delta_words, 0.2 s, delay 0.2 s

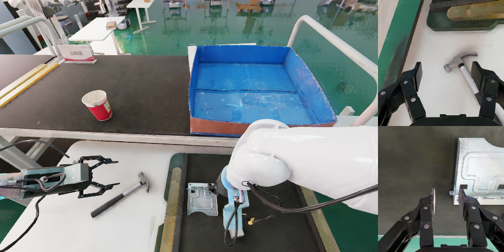R 101 605 238, 0 97 23, -100 -1 3, 34. L -274 525 280, 61 65 46, 18 44 -88, 69. Camera 696, -2 72 69, 100 3 0

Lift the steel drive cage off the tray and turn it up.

R left 16 down 20 near 7 tipaway 1 close 3 L right 0 open 1
